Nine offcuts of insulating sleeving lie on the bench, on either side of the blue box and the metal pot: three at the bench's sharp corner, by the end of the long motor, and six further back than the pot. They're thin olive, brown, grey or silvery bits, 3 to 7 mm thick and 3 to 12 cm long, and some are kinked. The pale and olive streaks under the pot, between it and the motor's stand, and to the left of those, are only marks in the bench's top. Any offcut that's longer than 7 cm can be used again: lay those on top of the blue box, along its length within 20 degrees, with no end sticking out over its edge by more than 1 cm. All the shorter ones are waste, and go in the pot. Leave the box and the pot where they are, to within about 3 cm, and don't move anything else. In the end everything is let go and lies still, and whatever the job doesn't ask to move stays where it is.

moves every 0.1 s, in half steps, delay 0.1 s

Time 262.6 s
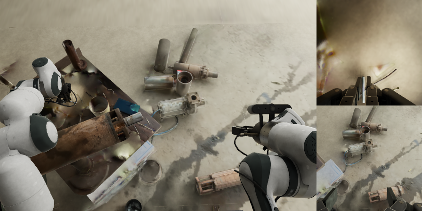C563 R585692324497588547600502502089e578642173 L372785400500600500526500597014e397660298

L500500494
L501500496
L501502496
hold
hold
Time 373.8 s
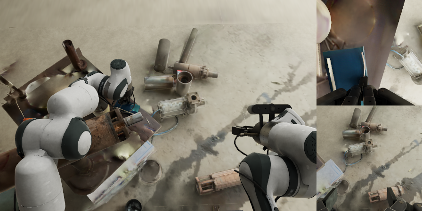C563 R585692324497588547600502502089e578642173 L459782396501600500546500589003e426653299

L494488483499488501497
L495488482499492501497
L495488482499494501497
L495488482499494501497
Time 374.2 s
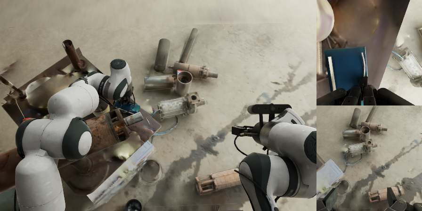C563 R585692324497588547600502502089e578642173 L459782396501600500544500590003e426653299

L495488482
L495488482
L495488482
L496488485
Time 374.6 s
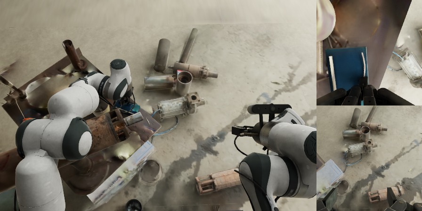C563 R585692324497588547600502502089e578642173 L459782394500600499542500591003e426652298

L497488489
L499488496
L501488501
L503492506
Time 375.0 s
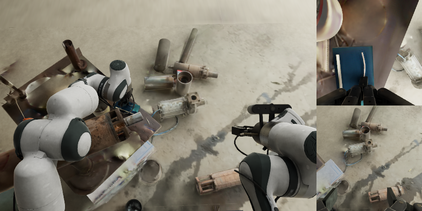C563 R585692324497588547600502502089e578642173 L458780393500600499542501591003e426651297

L503496506
L501500504
L501502504
L501502504
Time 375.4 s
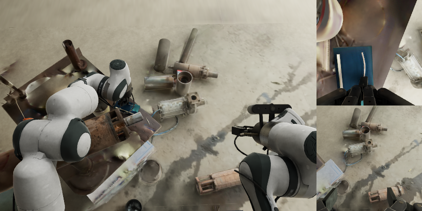C563 R585692324497588547600502502089e578642173 L459780393500600500542500591003e426651297

L501502504
L501502504
L501502504
L501502504
L501502504
L501502504
L501502504
L501502504
L501502504
L503504503
L501504501
L501504501
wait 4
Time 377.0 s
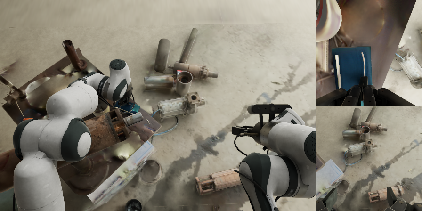C563 R585692324497588547600502502089e578642173 L459780394500600500542500591003e426651297

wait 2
L501504501
L501510501
L500510503500500500514
L500508503500500500510
L500506503500500500509
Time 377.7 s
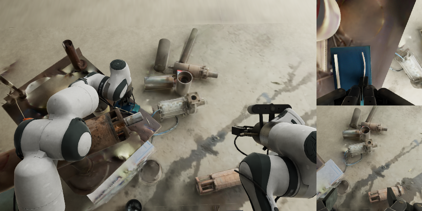C563 R585692324497588547600502502089e578642173 L459781394500600499541501591015e426652298

hold
L501474501500502500500
L504446499
L525448477493516493517
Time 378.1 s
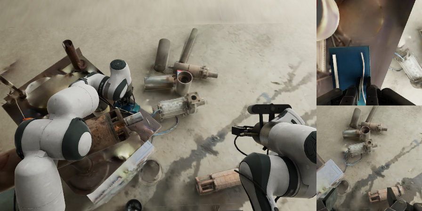C563 R585692324497588547600502502089e578642173 L460779395501600500542500591015e426652298

L544456451487528487517
L539470448487526487513
L543482439484530485500
L546490430483534483500
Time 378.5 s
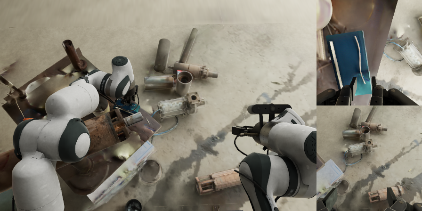C563 R585692324497588547600502502089e578642173 L468776391506600495553501585030e426650297

L534492439484528488500
L540494436484530485500
L547494431483534483500
L537496441484528485500
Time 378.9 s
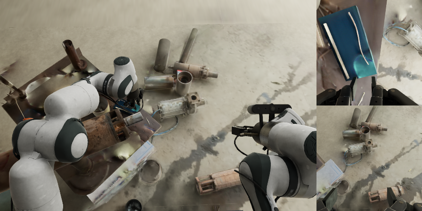C563 R585692324497588547600502502089e578642173 L475775383513598486566503575030e425650297

L543500441484530485500
L547502437483532483500
L551510438481534482500
L551516441481534479500
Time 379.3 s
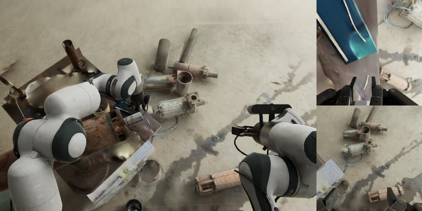C563 R585692324497588547600502502089e578642173 L484775373517595475579502562030e424652298

L533514463487524485500
L519526477489516489500
L507532487491512492500
L503528491494508494500
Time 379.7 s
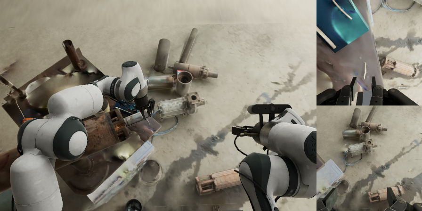C563 R585692324497588547600502502089e578642173 L488779370520593469584501555030e424655300

L500528494496506496500
L500526497
L499520499
L497518500
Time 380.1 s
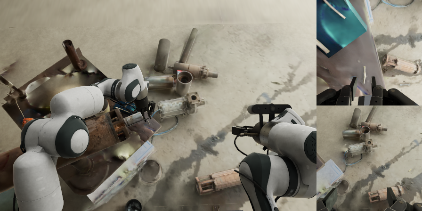C563 R585692324497588547600502502089e578642173 L489783369521592467584500554030e424658302

L496518501
L497516503
L496516504
L496514504
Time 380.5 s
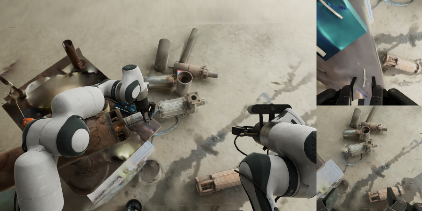C563 R585692324497588547600502502089e578642173 L489785368521592466584500554030e424660302

L494514506
L494512506
L494512506
L494510506
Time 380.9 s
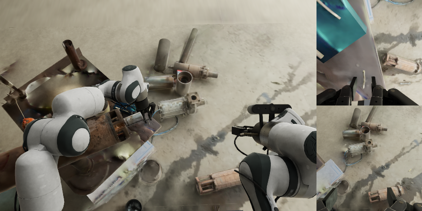C563 R585692324497588547600502502089e578642173 L489786368522591465584500554030e424661303

L494510506
L493510507
L493508507
L493508507
L493508507
L494508506
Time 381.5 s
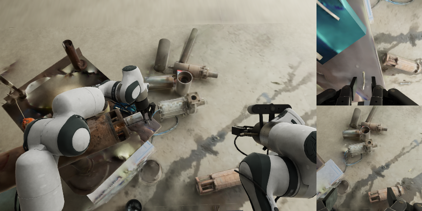C563 R585692324497588547600502502089e578642173 L489787368522591466585500553030e424661303

L494508503
L494506503
L496506501
L496506501
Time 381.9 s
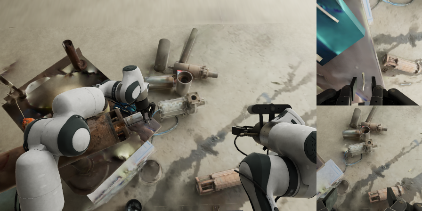C563 R585692324497588547600502502089e578642173 L489787369521592466585500553030e424661303

L494506500
L496506499
L496508499
L496510499
L496510499501500501471
L496510499501500501471
L494510497500500503474
L494510494499498501484
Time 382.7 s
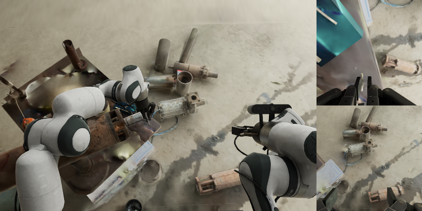C563 R585692324497588547600502502089e578642173 L489786370521592468585499553006e424661303

L494510492497498503494
L494510492
L494510492
L494510492
L494510492
L494510492
L494510492
L494510492
L494510492
L494510492
L494510492
L494510492
L494510492
L494510492
L494510492
L494510492
L486478495
L476448496
L439420505504496507498
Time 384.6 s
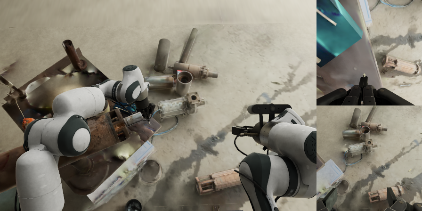C563 R585692324497588547600502502089e578642173 L488786371521592468585499553003e423659302

L403396511509494511498
L370382511512494514498
L391404495507496513498
L387410488507496513498
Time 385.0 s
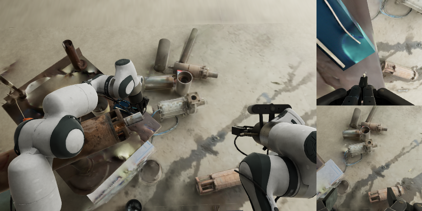C563 R585692324497588547600502502089e578642173 L476775377519595475583498556003e420653299

L384414485507496513498
L374410489510496515498
L374414492512496514498
L384420490510496513498
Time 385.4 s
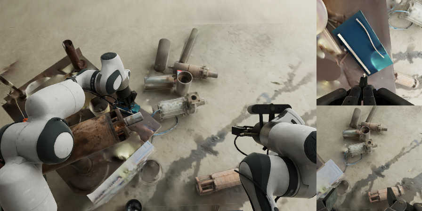C563 R585692324497588547600502502089e578642173 L459765380514597481581499558003e416644292

L397430489509496511498
L428448483506496508498
L430462486506498508498
L425472488507498507498
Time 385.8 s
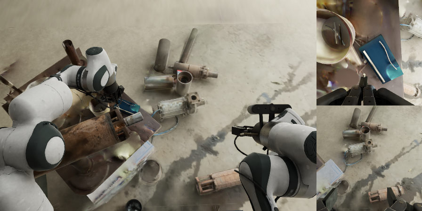C563 R585692324497588547600502502089e578642173 L446758382510598486580500560003e413639287

L412474496509496508498
L429478493507496507498
L425480494507496507498
L424482496509496508498
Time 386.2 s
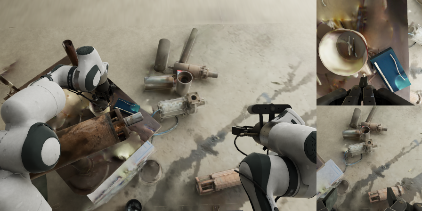C563 R585692324497588547600502502089e578642173 L434757384507599490579500561003e411637285

L422484497509496508498
L418500496510496507498
L418516496510496507498
L439516491507498507498
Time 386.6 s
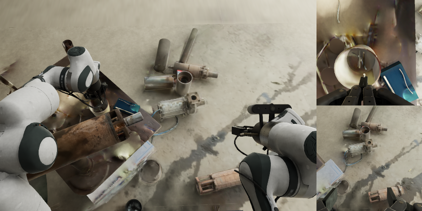C563 R585692324497588547600502502089e578642173 L422758387503600496578500563003e409637284

L467536485506496506498
L496552485507496504498
L508546486506496503498
L514552486
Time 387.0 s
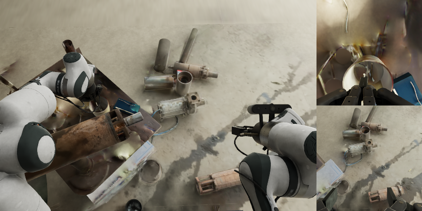C563 R585692324497588547600502502089e578642173 L418766387501600500578500563003e408638285

L515548487
L513540490
L511536491
L508532491
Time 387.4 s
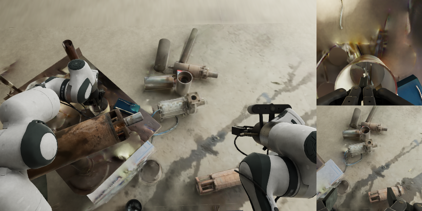C563 R585692324497588547600502502089e578642173 L419772386501600500578500563003e408640287

L507526493
L507520493
L507512493
L506508494
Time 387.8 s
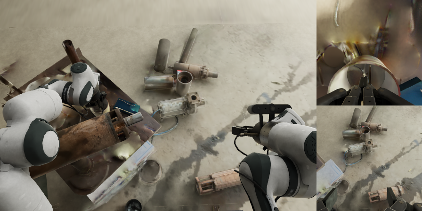C563 R585692324497588547600502502089e578642173 L420777386501600500578500563003e408642289

L506508494
L506512494
L506514494
L506510494
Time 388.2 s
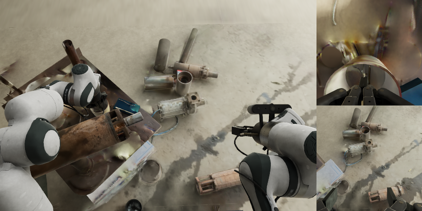C563 R585692324497588547600502502089e578642173 L420779386500600500578500563003e408643290

L504504493
L503498494
L501494496
L501494496
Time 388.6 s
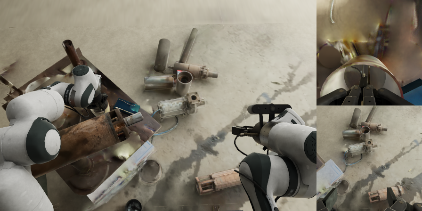C563 R585692324497588547600502502089e578642173 L421780385501600500578500563003e408644290

L501494496
L503494494
L501494496
L501494496
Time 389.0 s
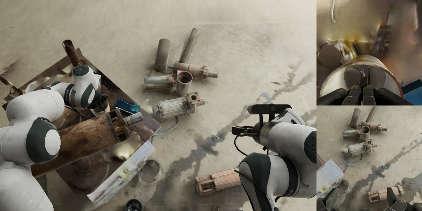C563 R585692324497588547600502502089e578642173 L421780385500600500577500564003e408644290

L500494494
L500494494
L500494494
L500494494
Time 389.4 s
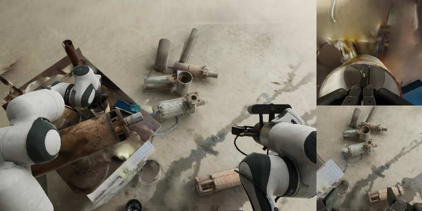C563 R585692324497588547600502502089e578642173 L421780385500600500576500565003e408643290

L499496496
hold
hold
hold
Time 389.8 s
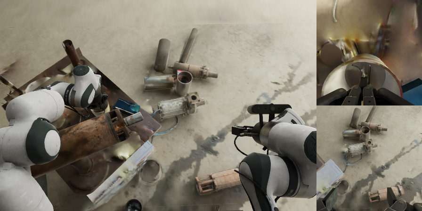C563 R585692324497588547600502502089e578642173 L421779385500600500576500565003e408643290

hold
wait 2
L500502500500500500514
L500502500500500500512
L497478503500500500510
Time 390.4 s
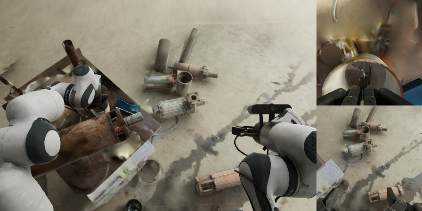C563 R585692324497588547600502502089e578642173 L421779385500600500576500565014e408642289

L493454504
L487412507
L485378507
L462376522499498501500
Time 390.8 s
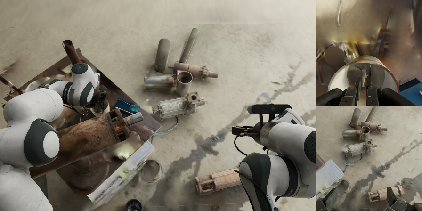C563 R585692324497588547600502502089e578642173 L419772386499600501576500565015e408640287

L440388536500496500500
L429442545500496500516
L424492549500496497516
L433530549499498496512
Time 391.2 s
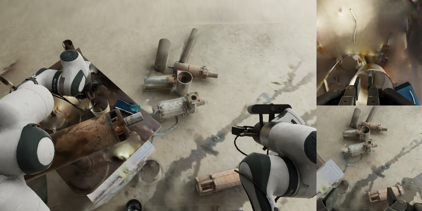C563 R585692324497588547600502502089e578642173 L407757392495600504573501568029e407637284

L437554553497498497500
L439564560
L447560557500500497500
L444560560
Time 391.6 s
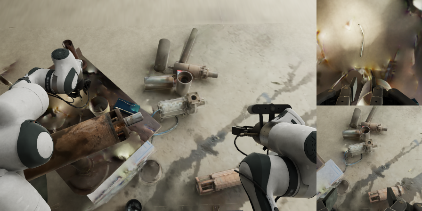C563 R585692324497588547600502502089e578642173 L398763396495600504571501570030e404641287

L439560563501500499500
L451548556
L450552557503500500500
L451554556
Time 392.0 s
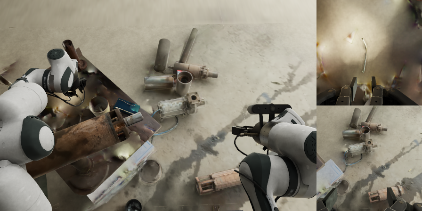C563 R585692324497588547600502502089e578642173 L391768401495600504570501571030e401648292

L463546547
L467552543503502500500
L474554539
L478552534
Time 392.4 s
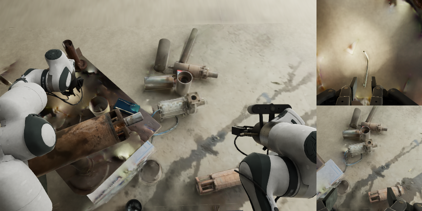C563 R585692324497588547600502502089e578642173 L385774405494600505569501572030e399653295

L484552531503502500500
L489550528
L492546526
L493540524
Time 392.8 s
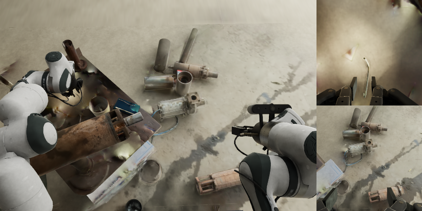C563 R585692324497588547600502502089e578642173 L383779406494600505569500573030e398657297

L495538523
L496536521
L497536520
L499536518
